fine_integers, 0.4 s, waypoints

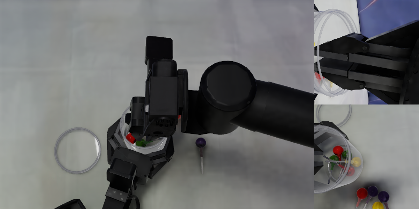R 329 25 101, -7 18 -98, -8 -98 -17, 10. L 358 18 51, 91 -37 -18, -37 -93 0, 99. Camera 157 8 862, 29 -1 -96, -5 -100 0
32896,2455,10099,-29601,1162,1124,1041,35811,1828,5095,21973,-4291,18415,9863

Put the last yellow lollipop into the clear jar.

34563,-1085,15223,-28587,-257,-405,1466,35829,1835,5107,21971,-4283,18420,7946
